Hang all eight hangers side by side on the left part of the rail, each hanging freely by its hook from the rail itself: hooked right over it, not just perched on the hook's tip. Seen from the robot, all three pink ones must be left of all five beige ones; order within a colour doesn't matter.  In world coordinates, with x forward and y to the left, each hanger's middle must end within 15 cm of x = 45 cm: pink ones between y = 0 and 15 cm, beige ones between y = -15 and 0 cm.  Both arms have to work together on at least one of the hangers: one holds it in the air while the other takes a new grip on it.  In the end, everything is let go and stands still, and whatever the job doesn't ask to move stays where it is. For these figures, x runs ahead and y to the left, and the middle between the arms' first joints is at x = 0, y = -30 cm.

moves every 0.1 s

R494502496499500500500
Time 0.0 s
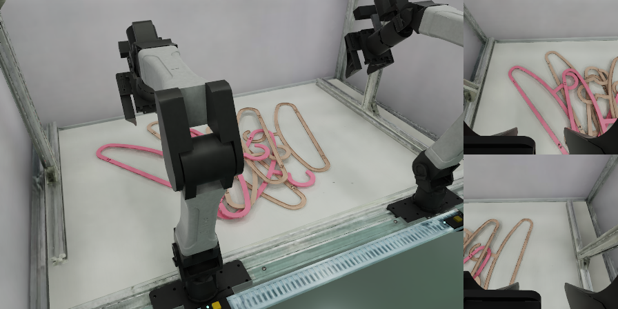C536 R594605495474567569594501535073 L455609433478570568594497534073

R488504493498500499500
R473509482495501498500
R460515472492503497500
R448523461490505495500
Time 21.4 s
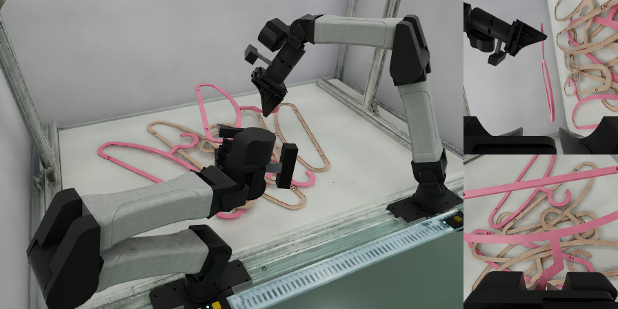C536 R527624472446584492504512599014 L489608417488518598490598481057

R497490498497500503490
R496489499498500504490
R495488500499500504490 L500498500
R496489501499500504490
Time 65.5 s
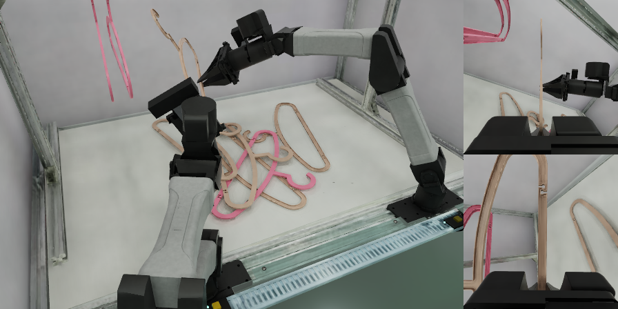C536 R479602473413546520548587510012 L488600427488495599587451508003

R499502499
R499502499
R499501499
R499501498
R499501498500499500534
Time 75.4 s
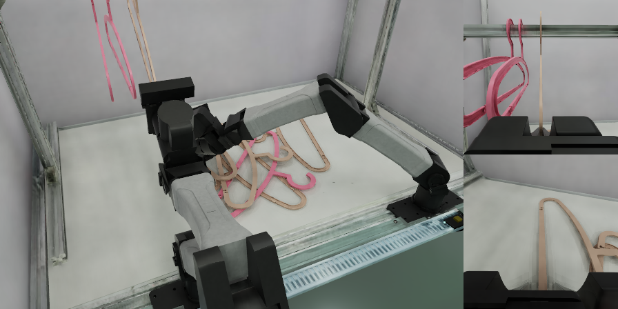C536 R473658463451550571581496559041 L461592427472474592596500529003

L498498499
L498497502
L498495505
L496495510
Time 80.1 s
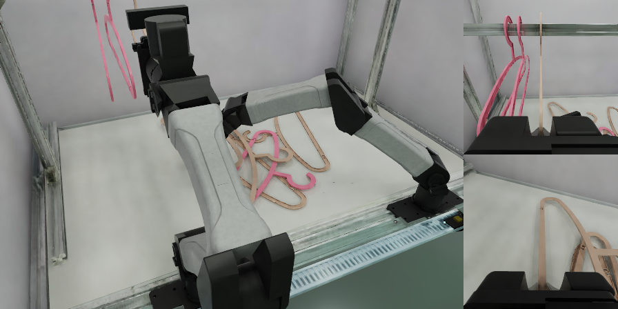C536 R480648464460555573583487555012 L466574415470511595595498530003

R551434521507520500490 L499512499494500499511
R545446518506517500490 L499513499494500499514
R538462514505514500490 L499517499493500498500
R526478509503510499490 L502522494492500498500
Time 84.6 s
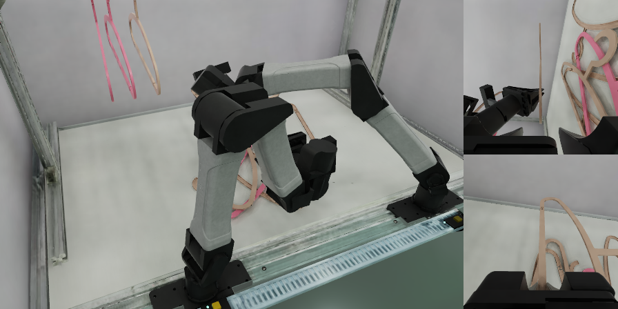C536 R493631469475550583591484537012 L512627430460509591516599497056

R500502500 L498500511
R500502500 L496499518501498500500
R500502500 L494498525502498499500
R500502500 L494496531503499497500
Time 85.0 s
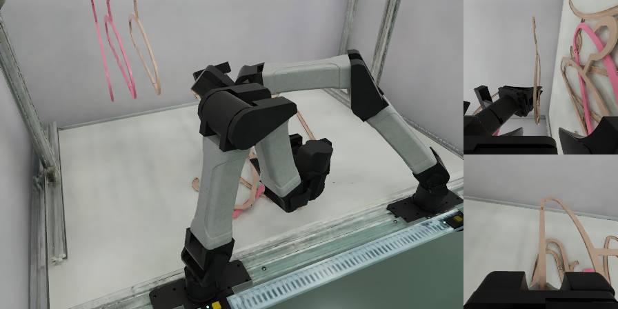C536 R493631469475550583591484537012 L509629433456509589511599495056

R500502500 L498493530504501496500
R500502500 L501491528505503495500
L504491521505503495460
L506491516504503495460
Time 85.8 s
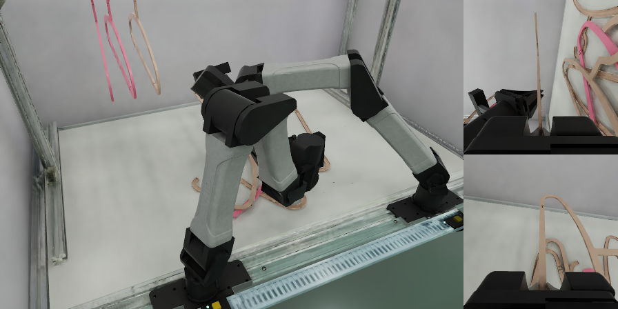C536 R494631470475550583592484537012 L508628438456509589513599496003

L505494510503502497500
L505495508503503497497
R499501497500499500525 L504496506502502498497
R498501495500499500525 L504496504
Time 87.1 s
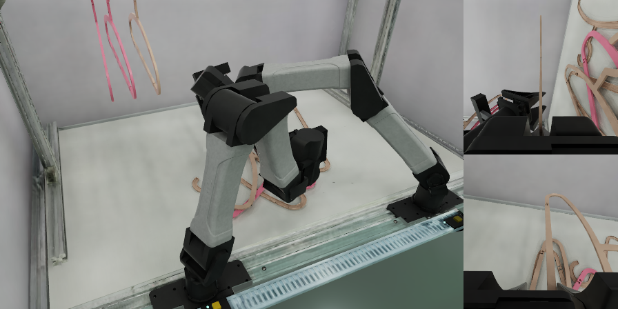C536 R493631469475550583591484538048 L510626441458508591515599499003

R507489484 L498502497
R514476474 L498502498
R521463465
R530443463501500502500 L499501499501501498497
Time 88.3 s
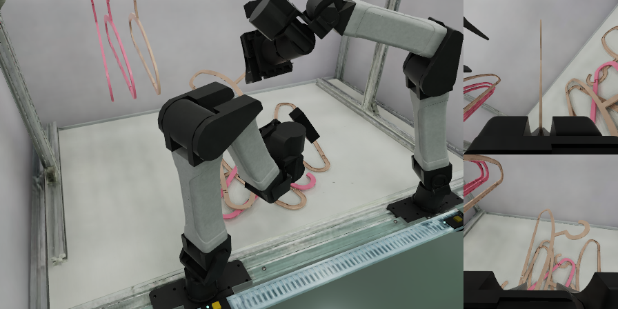C536 R519584444457548577587498550047 L504621436468503595562576518003

R579448491496496501500 L488460479518512467497
R562480497494503499500 L485457475517513474497
R545506501492509498500 L483458474515513479497
R517542507492515495500 L479463473514512484497
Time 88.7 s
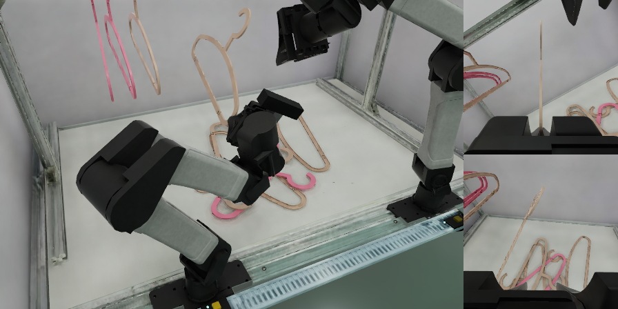C536 R533577442457550575588503548047 L498604428478489597586545525003

R495565511491519493500 L476467473513511486497
R482576516492522494494 L469473474513507485497
R475580519493523496494 L465477476512504483497
R480577517489523498494 L465486484509501483497
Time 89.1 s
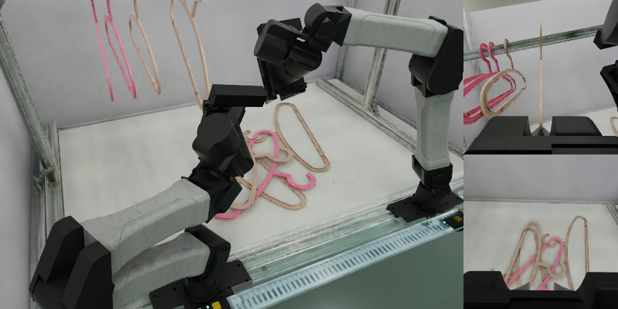C536 R527603443477561576594495532039 L485589418475471593594516530003

R482568512485522503500 L469492491507501484497
R484563507478520505493 L481498502503502489497
R486563503473518504500 L489496508502505491497
R485563503473516501500 L500495510501507495497
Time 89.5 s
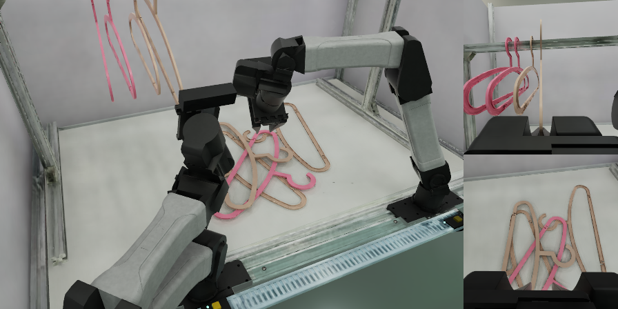C536 R523625445493575566599497515033 L475589418466469589593503537003

R485563504475514499500 L504495509500508497497
R486547503481510499500 L508495507499508498497
R485528504487508502500 L508495505499506499497
R485503504492505506500 L505494502499504499497
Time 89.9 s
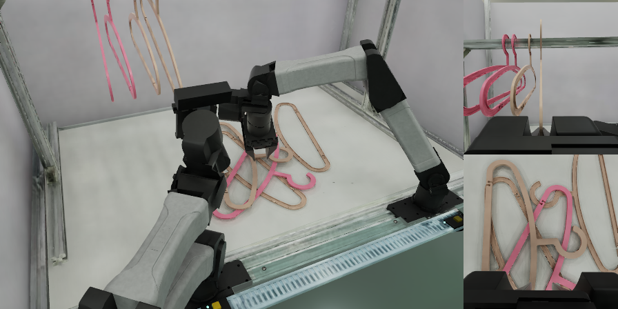C536 R522644444506585552599489507032 L476589419470470590595501532003

R486490505496504508500 L504494501500503499497
R489487506498503507500 L503493500
R491488508499503507500 L502493500
R492488509500503506500 L501494500
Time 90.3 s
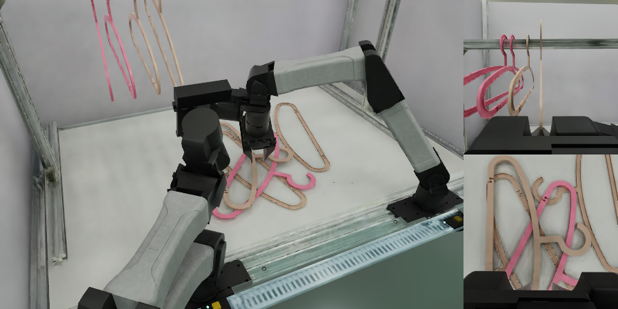C536 R520644444505587550599491506032 L477588420471470591595501530003

R492488509500503506500 L500497500
R494488508500503505500
R496491506500502504500 L500502501
R498495502
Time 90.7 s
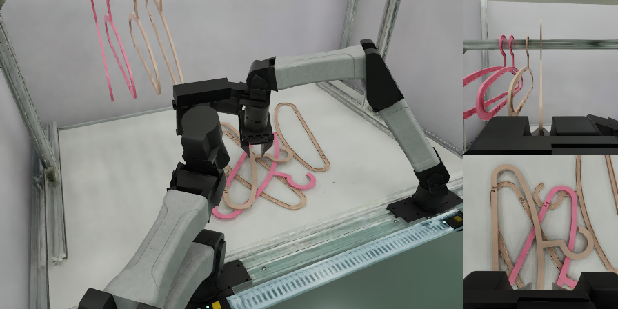C536 R518643446502587549600495503032 L477588420472470591595501530003

R500497499
R500496499
R500497499
R500497499
R500497499
R500497499
R500497499
R500497499
R500497500
R501497500
R500500501 L498499500
R500503502 L496500500
R500512505500500502500 L492501502501499500497
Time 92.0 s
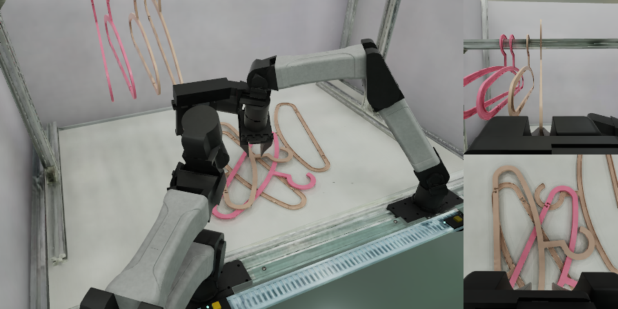C536 R518642446501587549600497503032 L476588420471470591595501531003

R501521508 L490502505501499500497
R503528510500500501500 L491504508
R502531512 L493505511500502500497
R501528511 L496505513501503500497
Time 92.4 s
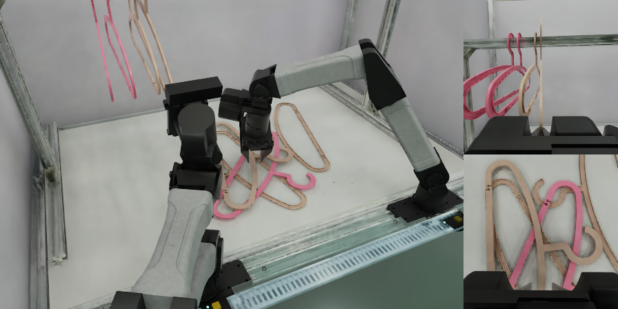C536 R518648448500587549600499502032 L471588421466471590593502536003

R499523509 L498503514501504500497
R499519507 L501502515502505500497
R502520505 L501501514503504500497
R505520504500498497500 L501501515503504500497
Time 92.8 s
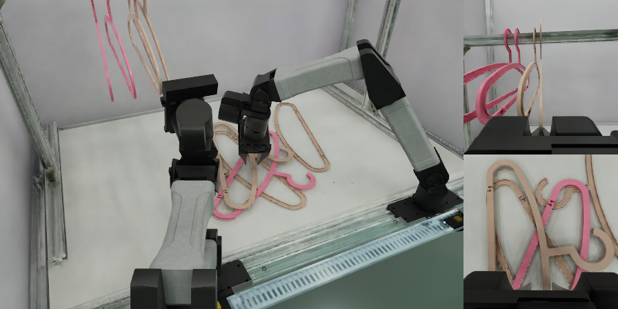C536 R516652450497587550600503501032 L469589425467472590594502535003

R507519503500498496500 L499501515503503499497
R507516503500498496500 L497501515503503499497
R508514503500499496500 L497501516503503499497
R509513503499499495500 L497500515503503500497
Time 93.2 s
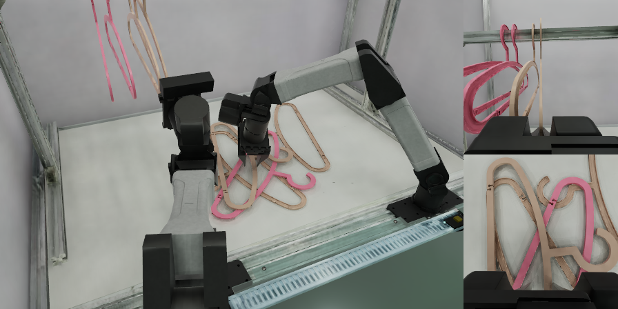C536 R516653450496586550600504502032 L467590431467472590594502535003

R509513503499499495500 L498499514502503500497
R509512503499499495500 L500496510503502500497
R509512502499499495500 L501492506504502500497
R507510500500499496500 L501492503504502500497
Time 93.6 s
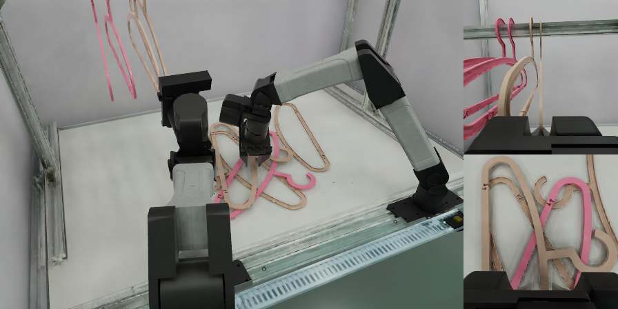C536 R517654451497587550600502502032 L466591434468473591594502534003

R504508499500499497500 L501493501503502500497
R502506499 L501493500503502500497
R500504499 L501494500503502500497
R500504499 L501494500503501499497
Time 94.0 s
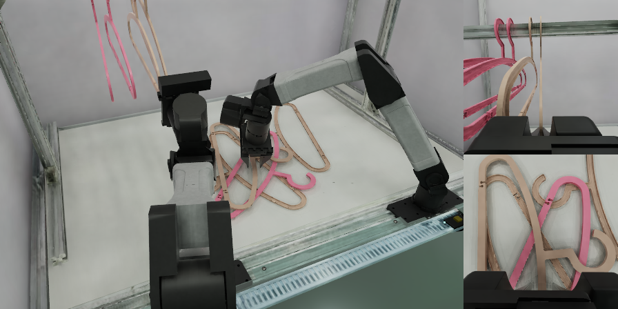C536 R518655451498587550600501503032 L466591434469472591594502533003

R500504499 L501494500503501499497
R500504499 L501494500503501500497
R500504499 L501494499
R500504500 L501495499
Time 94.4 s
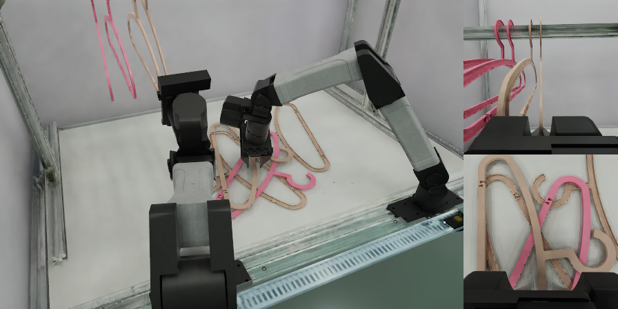C536 R518656451499587550600500503032 L467591434469471591595501533003

R500503500 L500498500
hold
hold
hold
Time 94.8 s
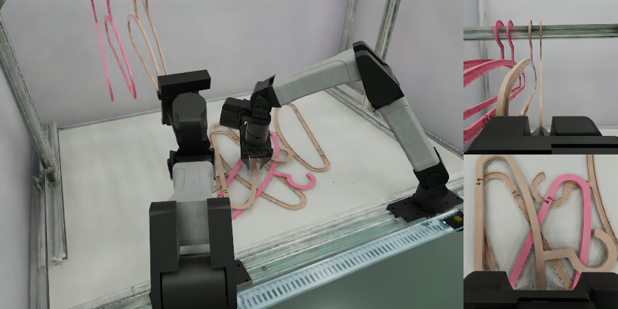C536 R518657451499587550600499503032 L467590435469471591595501532003

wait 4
L500499498499500499497
L501498497498500499497
R499499501500500500467 L502494493495501498497
R499499501500500500467 L502492489493501497497
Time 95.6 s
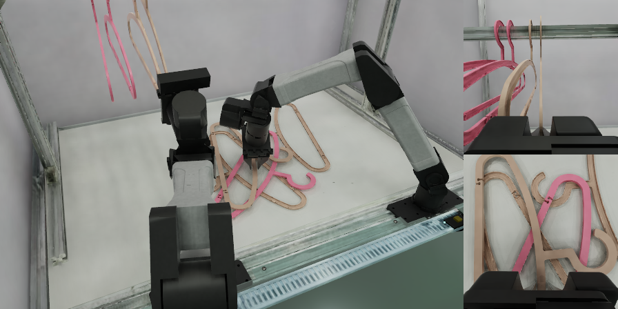C536 R518657451499587550600499503015 L467590434469473591595501532003

R499499501500500500481 L504488485490502496497
R499499500500500500488 L504485484489502496497
R499498500500500501488 L505483482489502496497
R499498500500500500488 L506481482489502496497
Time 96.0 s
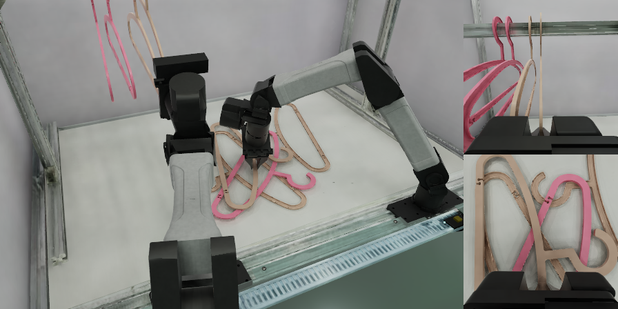C536 R518657451499587550600499503012 L468586429470486594595501531003

R499492500 L507480481490501495497
R499487500 L508480481490501495497
R501472500 L508481481492500495497
R504461500 L507482481492500496497
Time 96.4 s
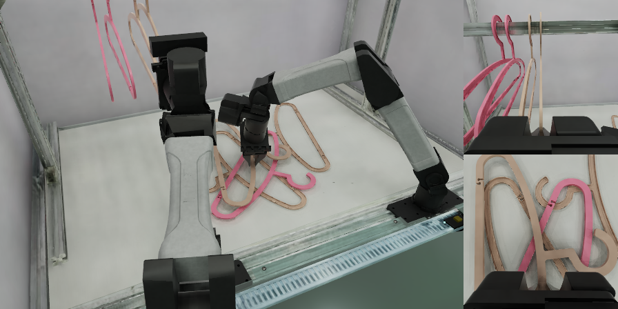C536 R516653451497587550600501503012 L470581423470499595595501530003

R509450506498500500490 L506486484493499496497
R515444513496500500490 L504489486494499497497
R523448522492500500490 L503497491495499498509
R528449530490501502490 L501503495495499499500
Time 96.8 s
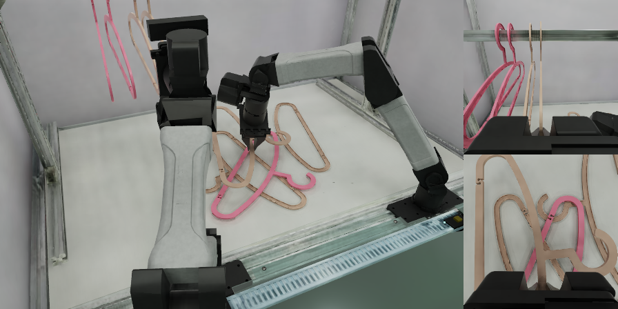C536 R517642457497588548600502501012 L472575418471502596596499529003

R527457526490500504490 L500506498495498499515
R523463516491498504490 L499507499495498499515
R514469501493496504490 L500510497495498499508
R507473492495495504490 L500515495494498499500
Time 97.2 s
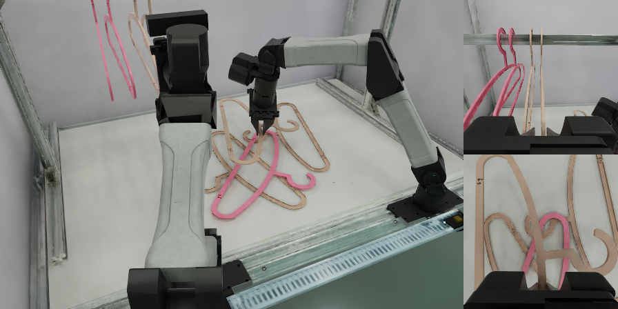C536 R522638466499591542600503498012 L472573418471501596596498529018

R504475489497496504490 L503520490493499501500
R504475491498497504490 L505524483493499502500
R504475492499498504490 L511534482490500509500
R504475492499498504490 L514547486485501517500
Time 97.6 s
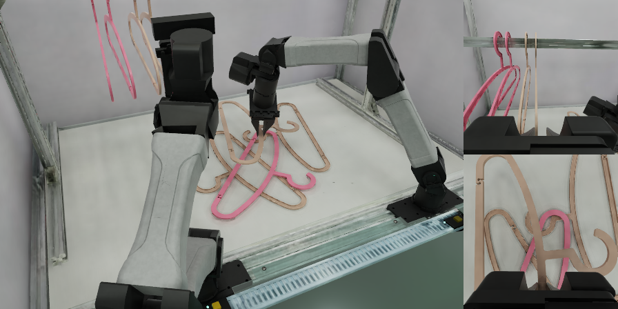C536 R523637465497592540600503499012 L478573415477497597597498523018

R503476493499498504490 L516561496480500530500
R502482495500498503490 L514567506477498540500
R501491497 L514565510479496548508
L515555510483496552508
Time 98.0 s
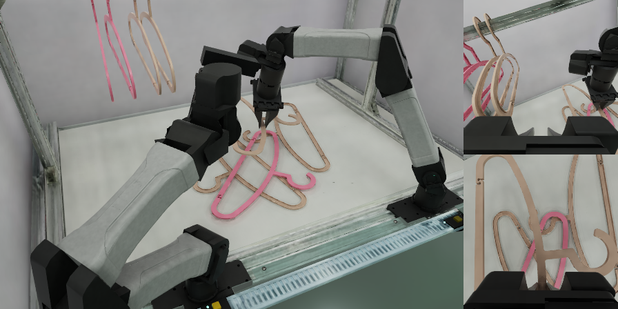C536 R523630464493591541600507501012 L486589416486508599595528511021

R500505499 L519550508485497553515
R499505499 L522548505487497554510
R499505500 L523545500489498553517
R500505500 L524543497490499553509
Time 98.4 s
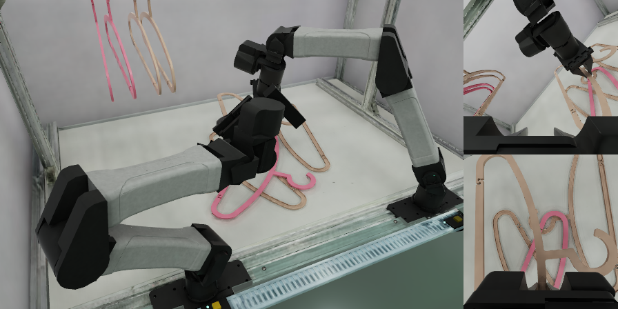C536 R523630463493591540600507501012 L497607419486515598564577497045

R500505501 L524541493492501552517
R500505501 L525540491493502551509
R500505501 L521536489494503547506
R499504501 L518530488495503543500
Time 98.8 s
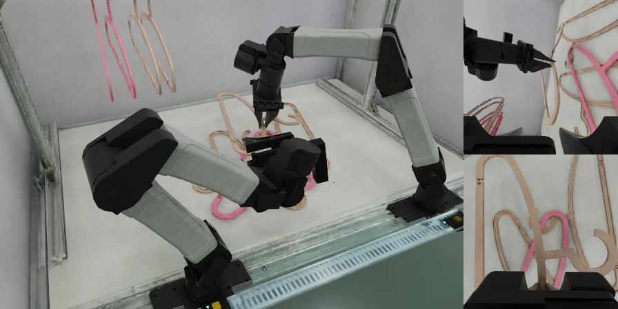C536 R523630463493591540600507501012 L507620418485518597518597485058

R500505500 L510519489498501532500
R500504500 L504514490499500524500
R500504500 L496508492500499516500
R499504500 L492504493500498511500
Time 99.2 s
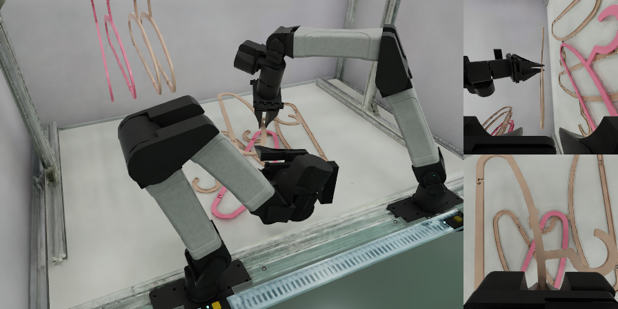C536 R523630463493591540600507501012 L511623417485516598499599484057

R499504500 L491504493500498509500
R500504500 L491506493500498509500
R500504500 L492506493499499509500
R500503500 L492507493499499509500
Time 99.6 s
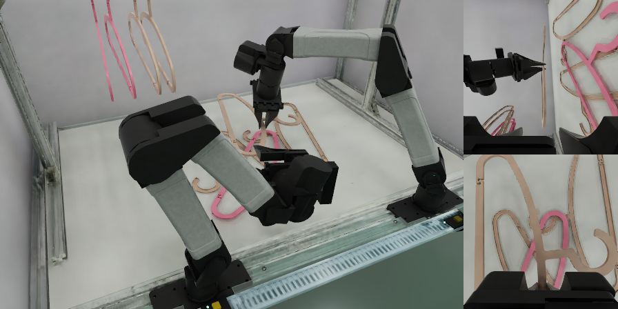C536 R523631463493591540600507501012 L511622416484515598498599485057

R500503500 L493506495499499508500
R500502500 L494504497499499506500
R500502500 L497502499499499503500
hold
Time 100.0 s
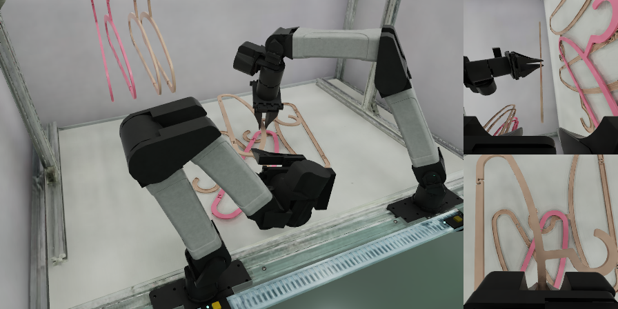C536 R523631463494591540600506501012 L509623415482514597493598484057

hold
hold
L501501501
L502501501
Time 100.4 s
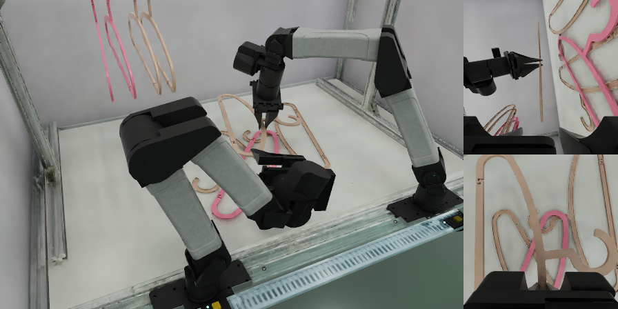C536 R523631463494591540600506501012 L509623415482515597491598483057

L505501503501499499500
L507502506502498499500
L508501510503497498500
L507496513504496495500
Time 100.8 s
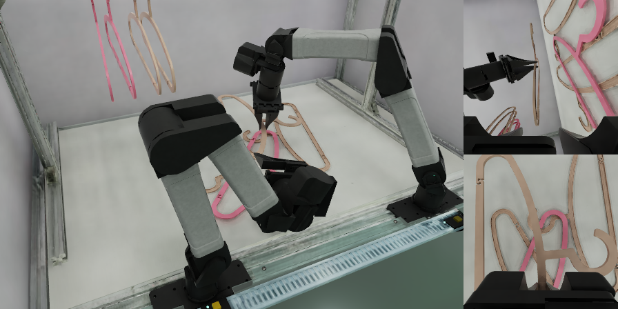C536 R524632463494592540600506501012 L510627416480515597486597482057

L505492517505496493500
L503490521505497492500
L503491522504499492500
L504491523504501493500
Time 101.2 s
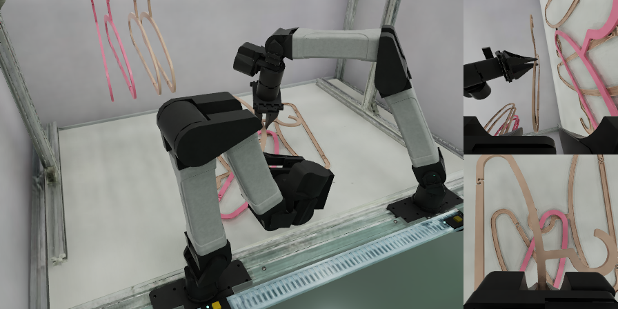C536 R524632463494592540600506501012 L509627420475514596487598483057

L506491520503503493500
L507492516503504494500
L508492512503504495460
L508492509503503495460
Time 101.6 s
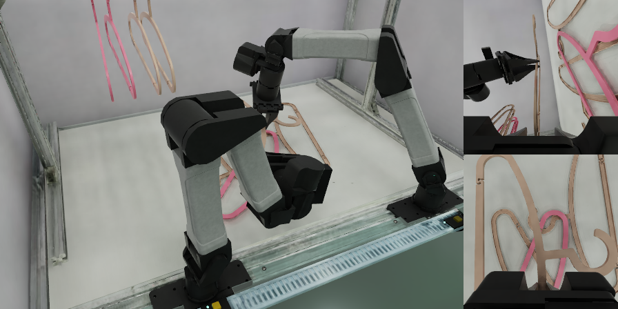C536 R523632463494591540600506501012 L509627423476514596489598483032

L507493508503502496460
L506493507503502496478
L505494507502502496500
L504494506502502497500
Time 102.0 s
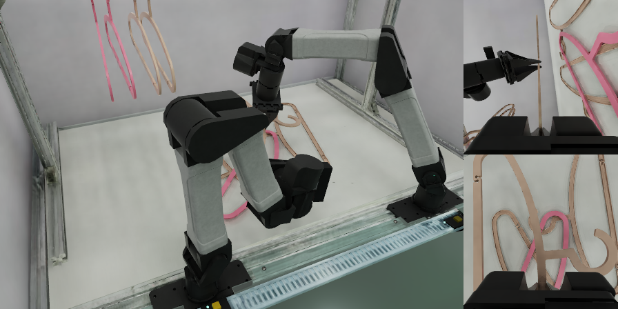C536 R523632464494591540600507501012 L509626424476513596491598485003

L505495505501502498500
R501499498 L506496504501502498497
R501499498 L505498503
R501499497 L504499502
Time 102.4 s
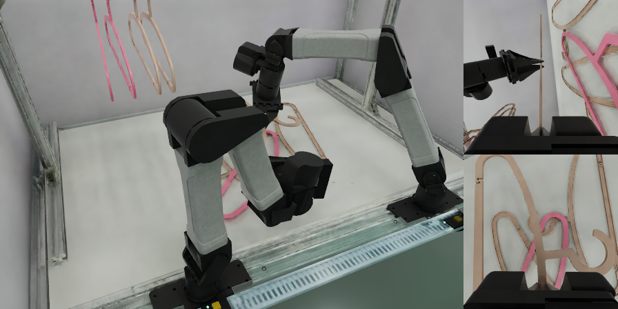C536 R523632464494591541600506501012 L509625425476512596492599486003

R500499497 L504500501
R500499497 L504500501
R500499497 L504500501
R500499497498500500534 L504500501
R500499497498500500534 L503500501
R499499497498500501531 L502500501
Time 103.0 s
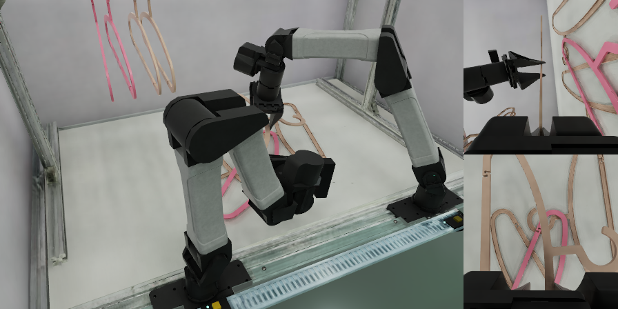C536 R524632463494592539600506501043 L511625426480512597493599486003

R498498501500500501509 L496501497
R499498504 L492502496500496502497
R499498505 L492502496500496502497
R499499505 L492502496500497502497
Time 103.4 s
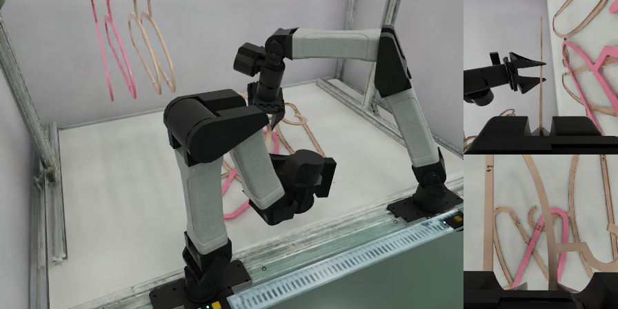C536 R524632462494592538600506502046 L512625426481512597494599486003

R499499505 L493502496500497501497
R499499505 L493502496500497501497
R499496504 L493502496499497502497
R500493503 L494503497
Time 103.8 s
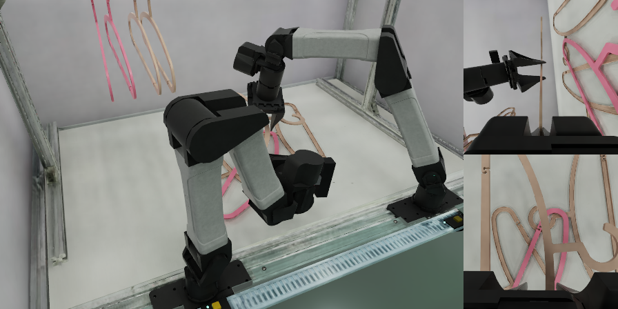C536 R523631462493592539600507502046 L511625426479512597494599486003

R503481499502499501500 L496502498
R509471495502498500500 L497502499
R523456486503492500500 L497499499501499497497
R535443478505486502500 L495496499502499494497
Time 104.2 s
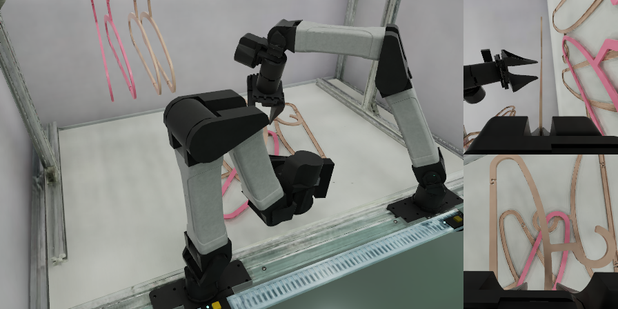C536 R523625462490591540599509504046 L510625425478512597493599486003

R553435468507483504500 L490487499506497485497
R566432462509482506500 L485478499510496475497
R565450466507493507500 L478468498515495465497
R556470472505504506500 L474465497517495460497
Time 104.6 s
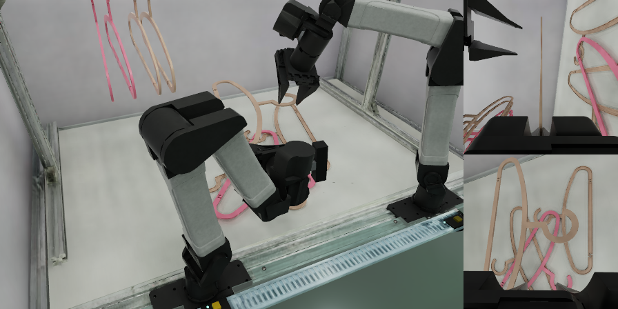C536 R538606452476587543597518517046 L507620425477508597513599495003

R536501485501522503500 L474464495519497458497
R522522494498535500500 L476465494520500458497
R508541500496544498494 L478466493521504459497
R501553503496548497494 L479466492522507459497
